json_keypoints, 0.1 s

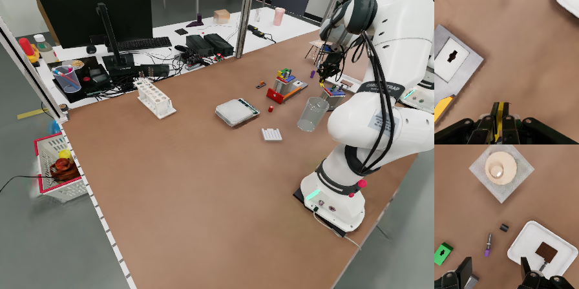R 534 -347 311, 0 0 -100, -76 -64 0, 66. L 385 -75 92, 3 -1 -100, -72 -69 -1, 9. Camera 4 1103 672, 47 -47 -75, -64 -76 8
{"right": {"points": [533.9, -347.0, 430.6, 566.7, -319.5, 310.6, 500.8, -374.9, 310.7]}, "left": {"points": [381.5, -73.8, 212.1, 374.8, -85.2, 92.0, 395.5, -65.4, 92.3]}}

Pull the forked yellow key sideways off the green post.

{"right": {"points": [534.1, -347.3, 430.7, 567.1, -319.5, 310.7, 501.0, -375.3, 310.8]}, "left": {"points": [401.2, -104.8, 188.8, 393.7, -111.0, 68.8, 410.0, -99.4, 68.8]}}
